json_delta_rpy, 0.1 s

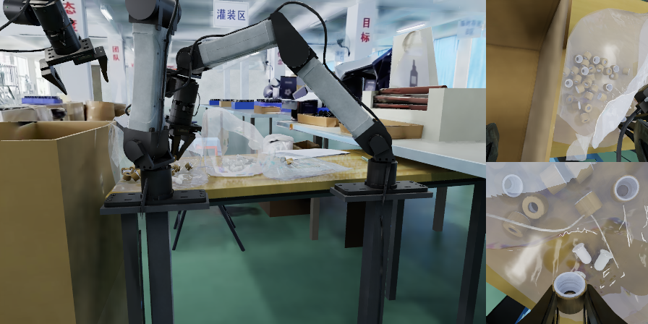R 193 224 73, 9 23 -97, 62 -78 -13, 21. L 201 430 256, 56 -17 -81, 16 -94 30, 97. Camera -692 178 220, 97 -15 -19, -15 -99 0

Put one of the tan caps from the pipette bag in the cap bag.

{"right": {"position": {"x": 3.0, "y": 4.8, "z": -15.1}, "rotation": {"roll": -0.3, "pitch": -0.5, "yaw": 1.6}, "grip": 0.15}, "left": {"grip": 1.00}}
